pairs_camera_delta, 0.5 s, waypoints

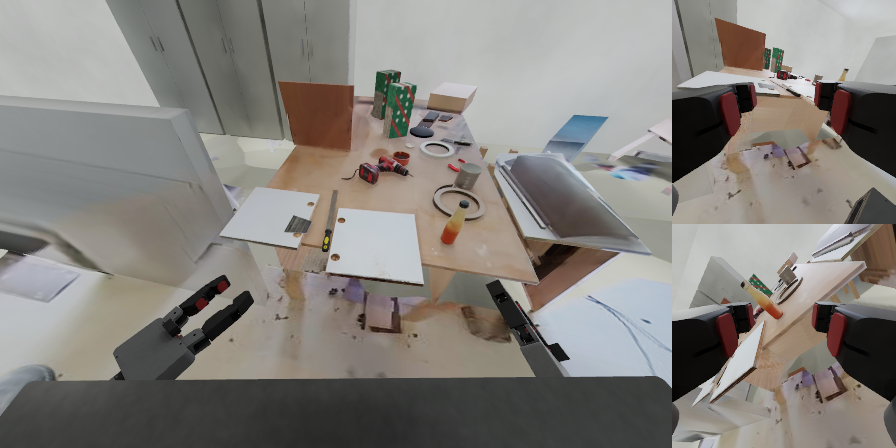R 507 221 686, 8 -57 82, 70 62 36, 106. L -312 203 703, 59 -52 62, 80 27 -53, 106. Base. Head 0 46. Camera 737, -1 -71 -71

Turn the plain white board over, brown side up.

R: rotation rx=+0.1 ry=+0.0 rz=+0.0 | L: position x=+101 y=+7 z=+47 rotation rx=-21.7 ry=+18.6 rz=-17.2 | head pan=+0.0 tilt=-0.2
